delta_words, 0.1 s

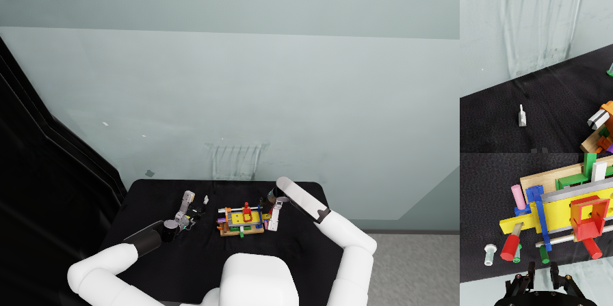R 207 1011 628, -13 95 30, -99 -16 7, 21. L -137 1070 626, 38 55 75, 89 1 -46, 6. Camera 1197, 2 71 70, 100 -3 0

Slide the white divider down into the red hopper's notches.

R right 4 up 5 near 4 tipnear 1 cw 4 tipleft 3 L right 3 down 15 away 27 tipaway 1 ccw 2 tipright 1 open 8
